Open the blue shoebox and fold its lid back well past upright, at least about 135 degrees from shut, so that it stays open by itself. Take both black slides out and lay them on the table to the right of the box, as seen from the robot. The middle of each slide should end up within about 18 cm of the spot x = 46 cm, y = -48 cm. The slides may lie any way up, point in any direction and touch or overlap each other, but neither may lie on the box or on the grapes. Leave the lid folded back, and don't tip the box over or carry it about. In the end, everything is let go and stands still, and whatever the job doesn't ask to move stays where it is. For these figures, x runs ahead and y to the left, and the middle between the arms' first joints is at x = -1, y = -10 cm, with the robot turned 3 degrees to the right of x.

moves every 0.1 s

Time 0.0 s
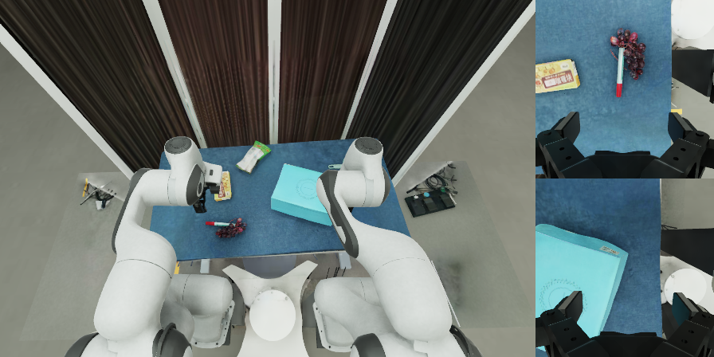C561 R557732350500600499498499400085e555646233 L433731352500600499498499400085e429647235

R507513501502503506460
R515525502504505513460
R516529500504506514460
R520538499504506518460
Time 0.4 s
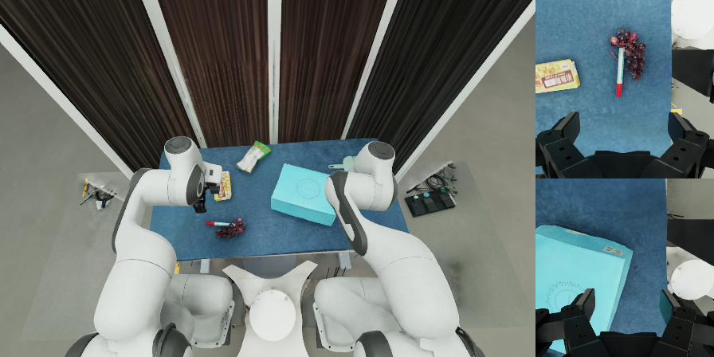C561 R560736351491600502493502400057e557646233 L433731352500600499498499400085e429647235

R521542499505507519460
R517537500505506517460
R519539500505506518460
R520540501505507519466
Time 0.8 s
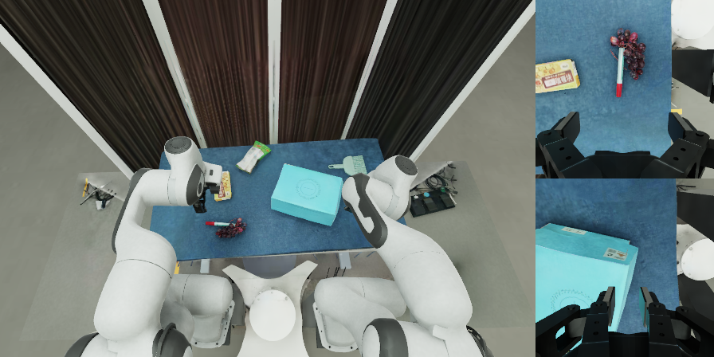C561 R566746352473596508485504401020e560645236 L433731352500600499498499400085e429647235

R517535501504505516475
R519538501505506517484
R519541502505506518494
R514535502505505515500
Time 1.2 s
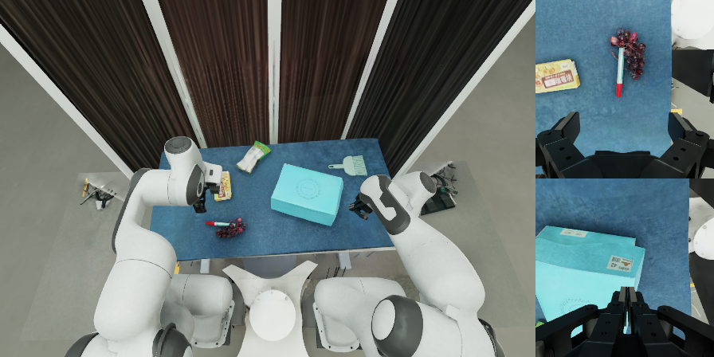C561 R572755352457589516477506403001e565643243 L433731352500600499498499400085e429647235

R514540501505506517500
R513543501505507519500
R510536501504505514499
R510540498504506515499
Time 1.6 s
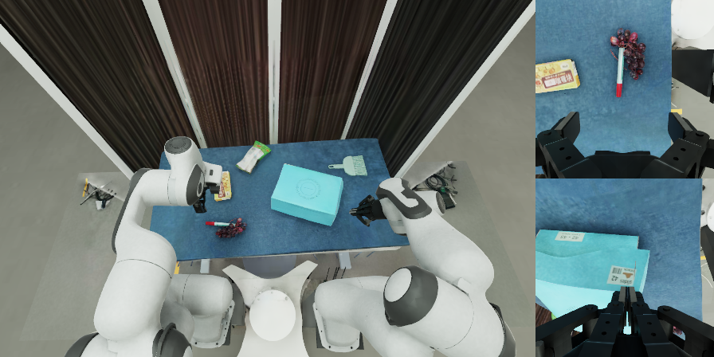C561 R575765351443578524468506405001e571641254 L433731352500600499498499400085e429647235

R507542498504506516499
R499544494505507519499
R496544490504506518499
R496541489503504514499
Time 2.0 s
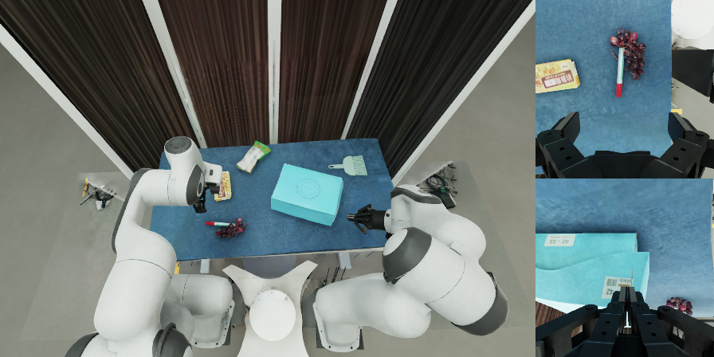C561 R573775349430563535459504409001e572640271 L433731352500600499498499400085e429647235

R496536491502503511499
R496530493502502508499
R497525494501501506499
R498521495501501505499
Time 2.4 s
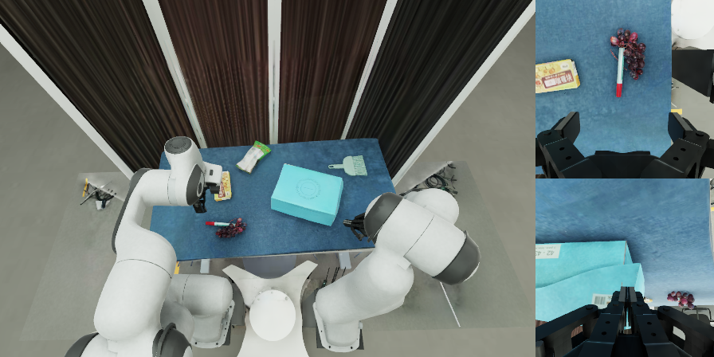C561 R571782347426555538455501411001e568642291 L433731352500600499498499400085e429647235

R498516496502501505499
R498514496502501505499
R498513496502502505499
R498512496502502505499
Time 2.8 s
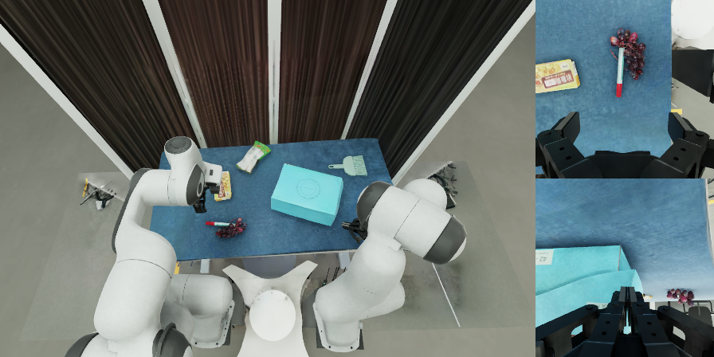C561 R570785345424552539454500411001e567645300 L433731352500600499498499400085e429647235

R498512497502502505499
R499509498502501503499
R500507499
R501505501
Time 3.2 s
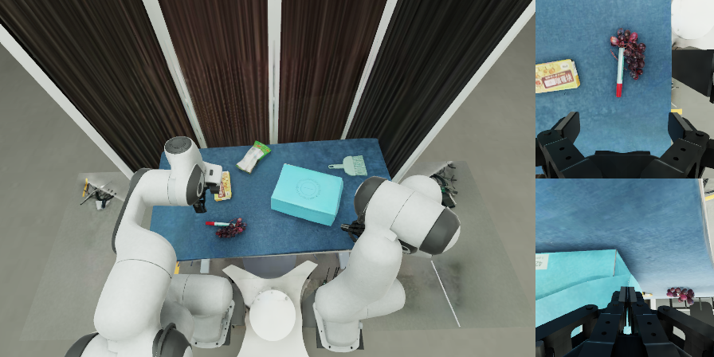C561 R569787344423550540453499412001e567648305 L433731352500600499498499400085e429647235

R501503502
R501503502
R501503501
R501503500
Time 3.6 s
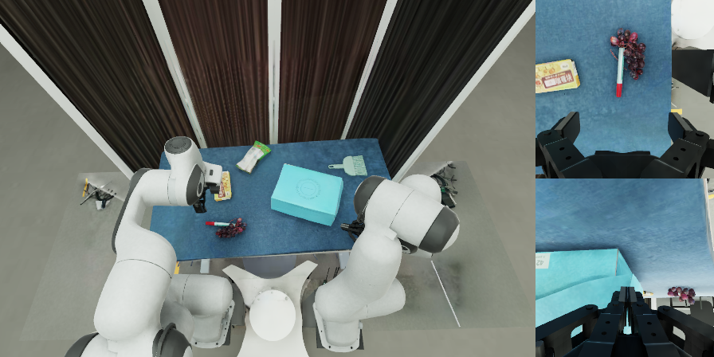C561 R569787345423549541453500412001e567648306 L433731352500600499498499400085e429647235

R501503500
hold
hold
hold
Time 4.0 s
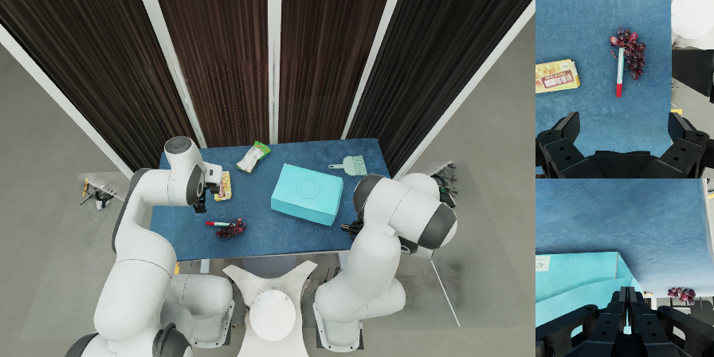C561 R570788345423548541453500412001e567649308 L433731352500600499498499400085e429647235

hold
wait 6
R494512502499501499499
R489526505498501498499
R483538506497501496499
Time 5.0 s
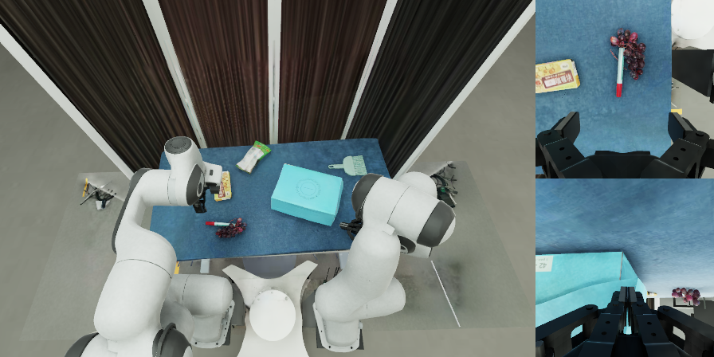C561 R568790347424548543451501413001e567650310 L433731352500600499498499400085e429647235

R480547503496500495499
R478541504495499496499
R477531506496498496499
R483518507497498497499
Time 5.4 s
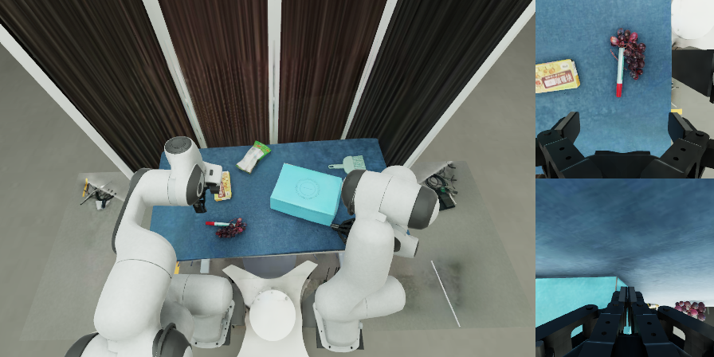C561 R561799349425550543451500413001e564656318 L433731352500600499498499400085e429647235

R486510507498498497499
R490495504500498501499
R493482502503499504499
R495469501506499510499
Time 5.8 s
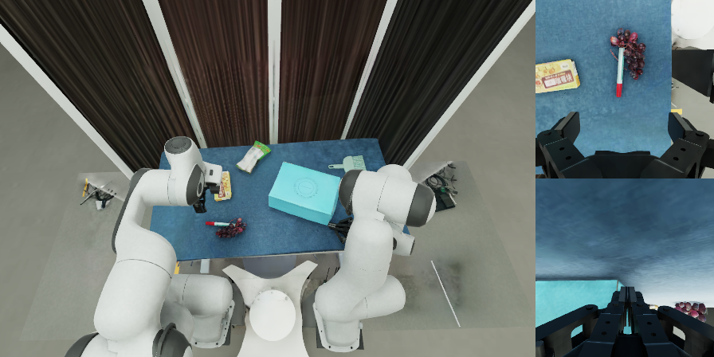C561 R558799350424549542451500413001e563656318 L433731352500600499498499400085e429647235

R495457501508499514499
R498446501509500516499
R501440502510500516499
R503433507507500512499
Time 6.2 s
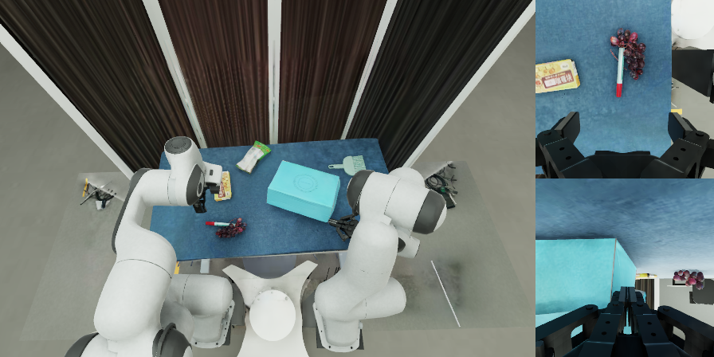C561 R557787351418533546452501412001e567653313 L433731352500600499498499400085e429647235

R504428511505500509499
R506423517502500506499
R505419522501500504499
R508421526498499500499
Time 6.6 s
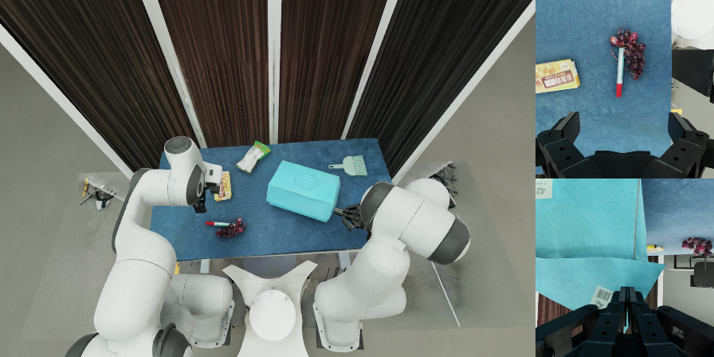C561 R561768358416526547451500413001e569645296 L433731352500600499498499400085e429647235

R509424531497499496499
R511430538495498493499
R513436543494497491499
R513451543493496490499
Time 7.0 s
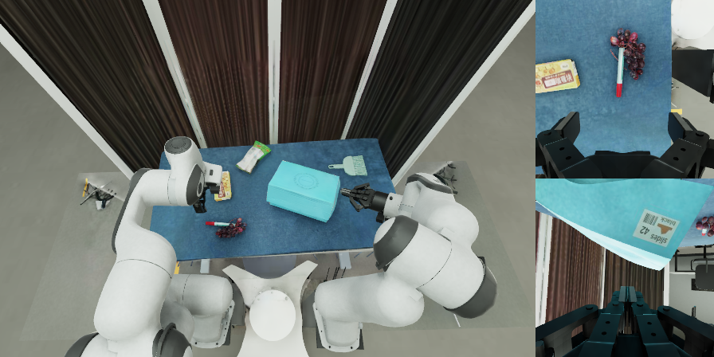C561 R565747370417531546452502412001e570640275 L433731352500600499498499400085e429647235

R513465541492496490499
R514477539491496489499
R510491526492497492499
R512496529492497491499
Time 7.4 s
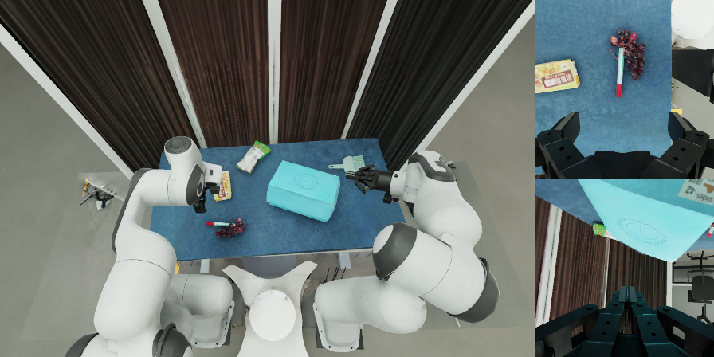C561 R568736381418538542455503411001e569639273 L433731352500600499498499400085e429647235

R515501532491496491499
R518501539491495489499
R514503533492496491499
R514507535492495491499
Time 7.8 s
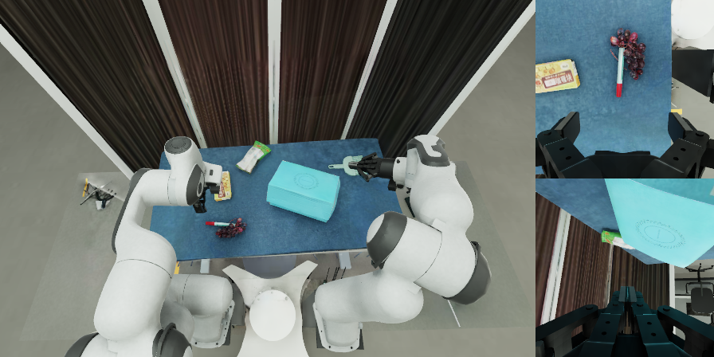C561 R572734391420546540457503410001e568640281 L433731352500600499498499400085e429647235

R515510537491494491499
R518511541491493491499
R521516545491492490499
R521520547491492489499
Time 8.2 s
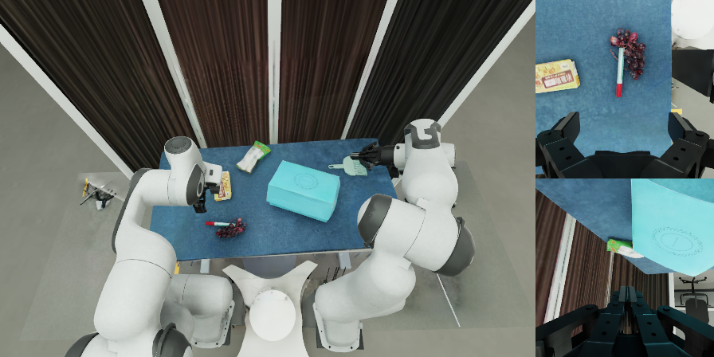C561 R575734400422552535461503408001e566642291 L433731352500600499498499400085e429647235

R521524545491492489499
R507525521490492488499
R494523496490493486499
R482519476490494485499
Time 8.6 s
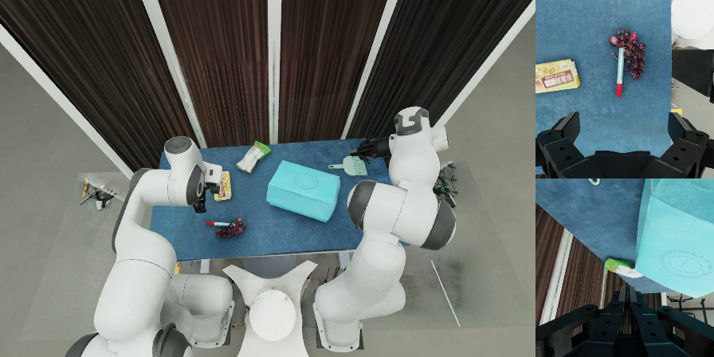C561 R577742408427563524470501405001e564647303 L433731352500600499498499400085e429647235

R484509477493497488499
R476506474495497487540
R470506471495496486540
R467508469495496485540
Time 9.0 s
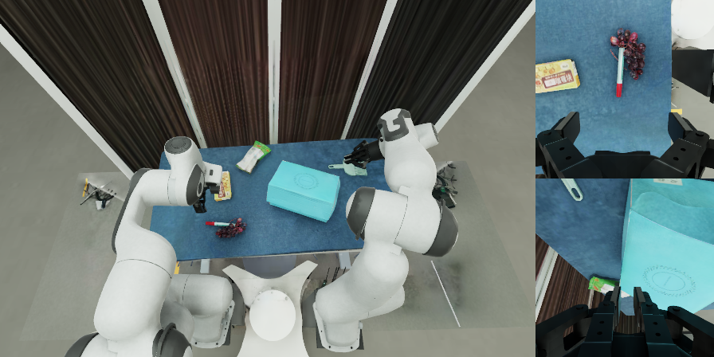C561 R571746402434574516476499403018e562644298 L433731352500600499498499400085e429647235

R460510472494494484531
R457511476494493484522
R462510482495494485513
R462512486495494484505
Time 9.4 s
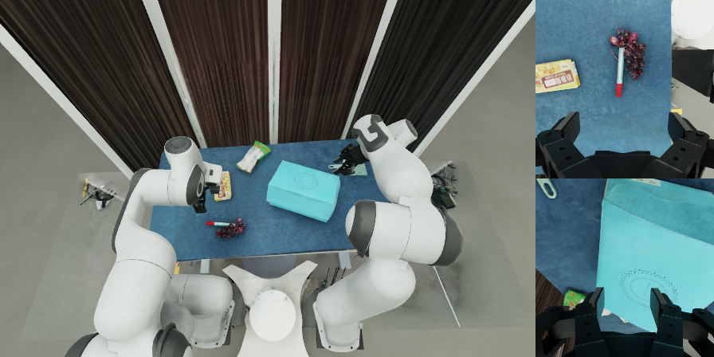C561 R559750396445583506484497401045e560642291 L433731352500600499498499400085e429647235

R462513488495493483500
R468512490496494485500
R465512491496493484500
R464513492495493483500
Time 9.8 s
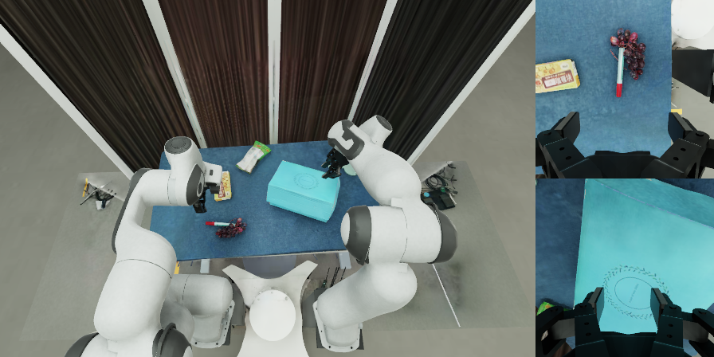C561 R547754393457590497492493401045e557641291 L433731352500600499498499400085e429647235

R470511493496494485500
R467512495496493484500
R466515496496493483500
R471515497497494484500
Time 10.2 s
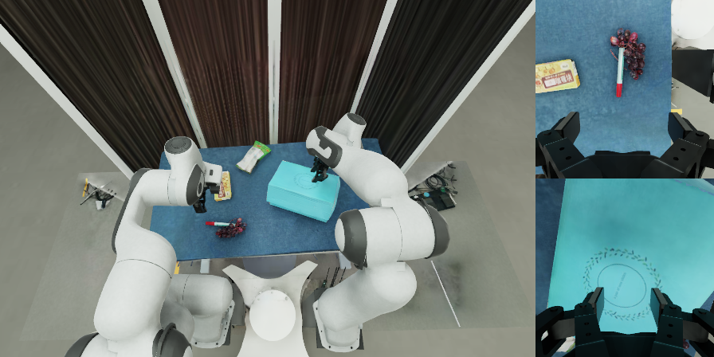C561 R536757390470595489500488401045e554642291 L433731352500600499498499400085e429647235

R468517499496493483500
R469517501496493484500
R471515504497493484500
R480510507498495488500
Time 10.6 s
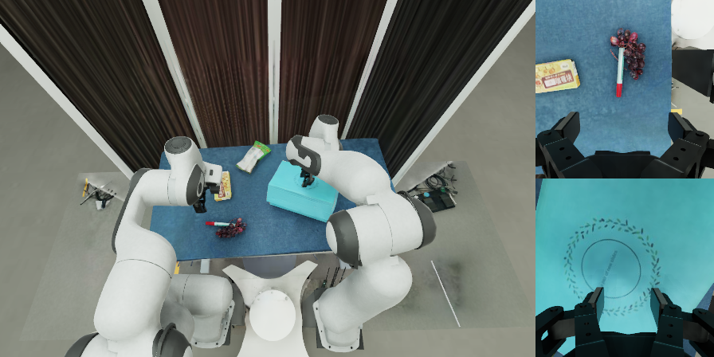C561 R526762387484597483506484402045e550643294 L433731352500600499498499400085e429647235

R484508507498496489500
R488506507498497490500
R489505506498497491500
R488504505499498491500
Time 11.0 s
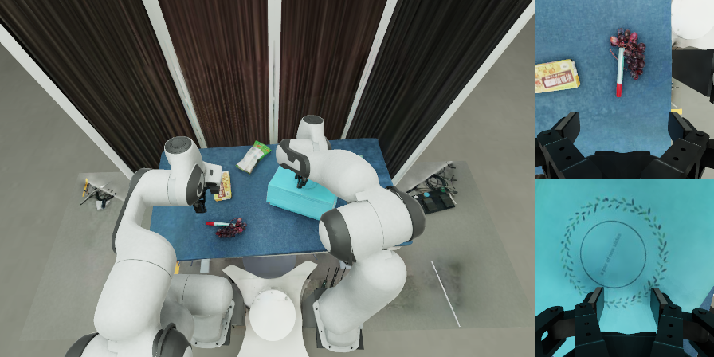C561 R522765387492598481510481402045e546644297 L433731352500600499498499400085e429647235

R489503505499498492500
R489503504499498492500
R490502504499498493500
R491502505499498493500
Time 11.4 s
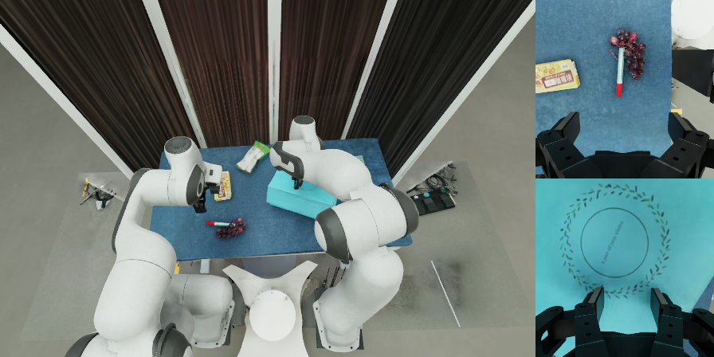C561 R518766387497598479511479403045e544645298 L433731352500600499498499400085e429647235

R491502505499499493500
R493501505500499494500
R496501506500500495500
R498500506501500496500
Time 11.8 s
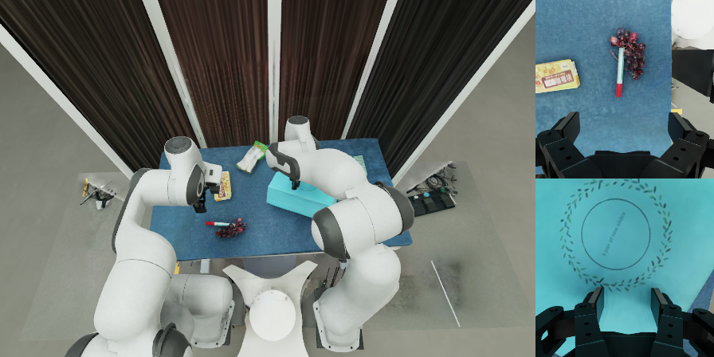C561 R517767387499598478512478403045e543646299 L433731352500600499498499400085e429647235

R500499506501500496500
R500498505501500496500
R500498505501500496500
R499498504
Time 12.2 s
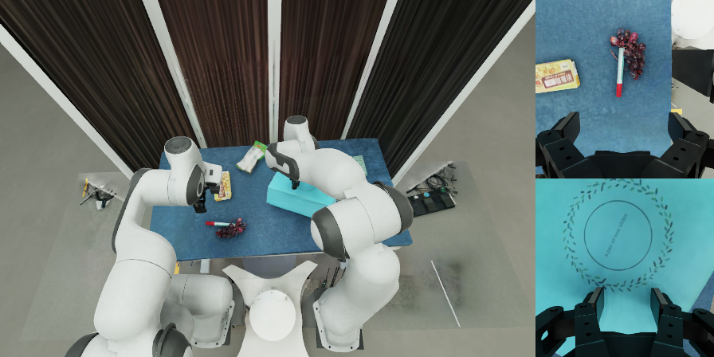C561 R517766387501598478512478403045e542646300 L433731352500600499498499400085e429647235

R499499503
R500500502
hold
R502500500
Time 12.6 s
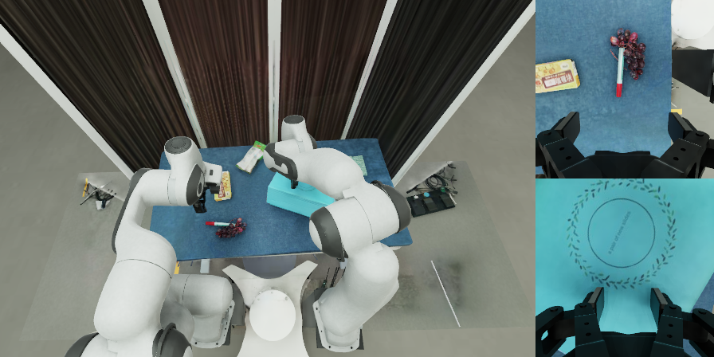C561 R516766388503598479511479403045e541646300 L433731352500600499498499400085e429647235

R502500500
hold
hold
hold
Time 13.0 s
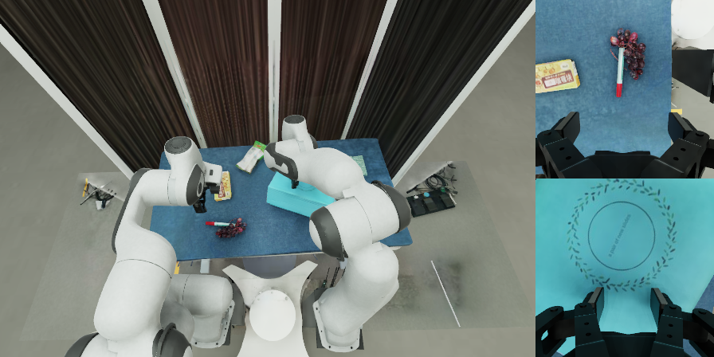C561 R516766388503598479511479403045e542646300 L433731352500600499498499400085e429647235

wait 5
R508483496502502504500
R515466493503505508500
R524459486505507513460
R530458476507509517460
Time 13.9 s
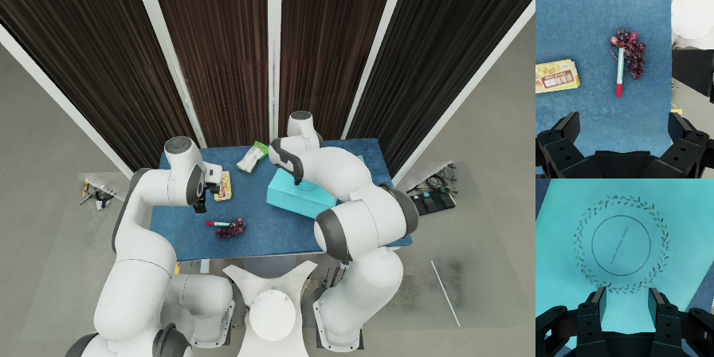C561 R521760389498598481508481402036e545644296 L433731352500600499498499400085e429647235

R527467472506508517460
R529480465507509518468
R528491463509510520478
R521498468509508517487
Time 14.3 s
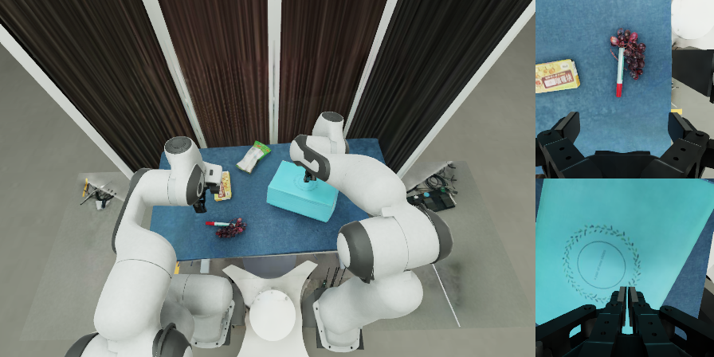C561 R531753383482597486501486401003e555640285 L433731352500600499498499400085e429647235

R524501467509509518500
R526500466510510519500
R520499472509508516500
R524498470510509517500
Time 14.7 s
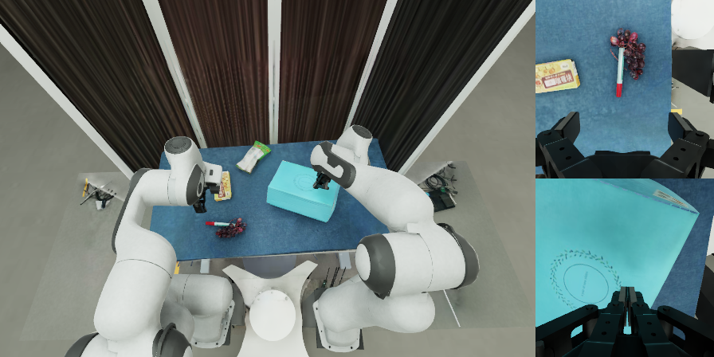C561 R540754376467594493494490401001e563639275 L433731352500600499498499400085e429647235

R526497469512510518499
R520497474510509515499
R524498471511510516499
R525497470512511517499
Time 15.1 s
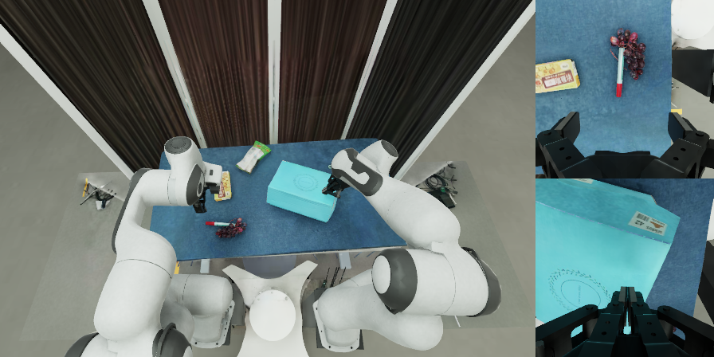C561 R548754370453588502486494401001e569639266 L433731352500600499498499400085e429647235

R519498475510509514499
R522498473511510516499
R524497472512511517499
R518498476510509514499
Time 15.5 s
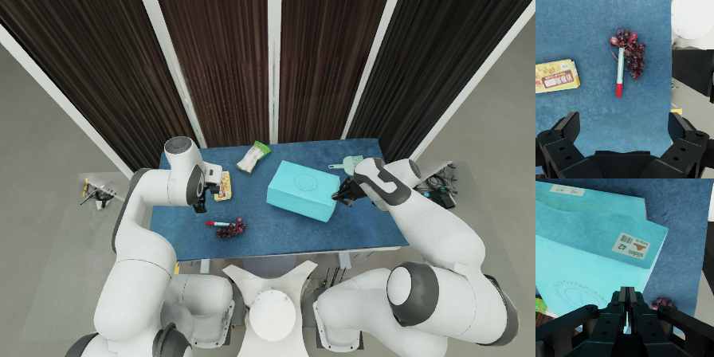C561 R557755364442580512477498403001e574641257 L433731352500600499498499400085e429647235

R519501473511511516499
R518503471511511518499
R515510470512513521499
R514516469513514522499
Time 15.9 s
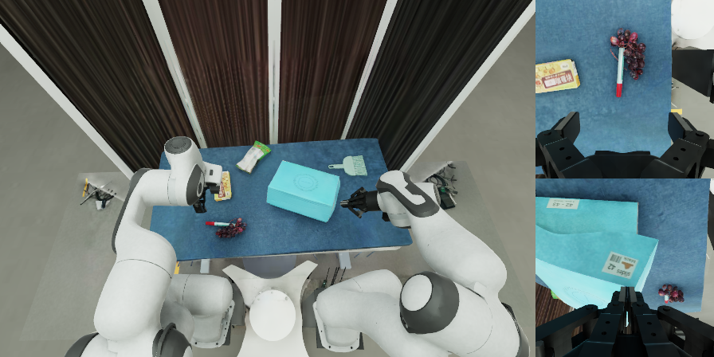C561 R565757356431568524467500406001e579643250 L433731352500600499498499400085e429647235

R504525472513514522499
R496529477512512519499
R490529483510510516499
R488528488507507512499e510497531
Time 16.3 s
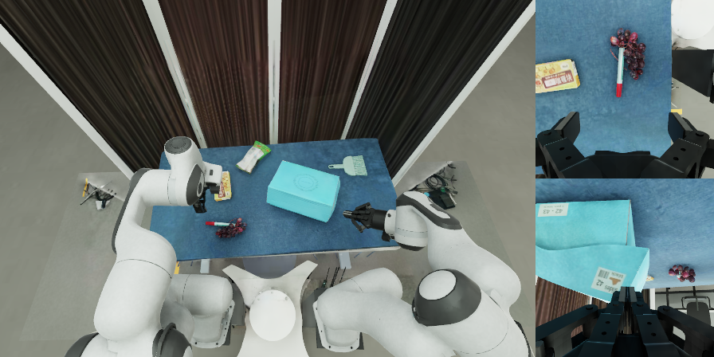C561 R567764349423549540455501411001e585645250 L433731352500600499498499400085e429647235

R489525491504505509499e506494538
R491523493503504506499
R494521494502503504499
R495517495502503503499
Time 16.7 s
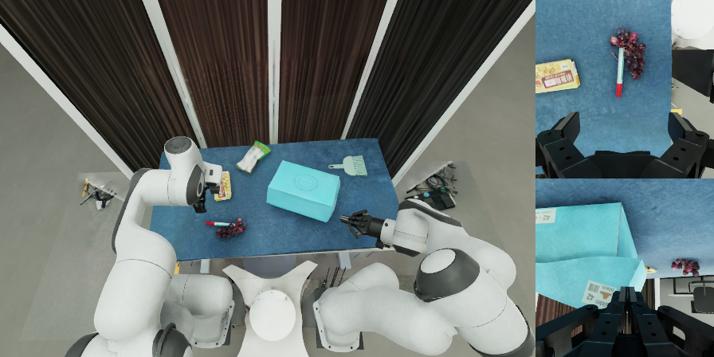C561 R565771347421542544451500413001e587645258 L433731352500600499498499400085e429647235

R496513497502503503499
R497510498502503503499e506501516
R496509498503503503499e509503510
R496509498503503503499
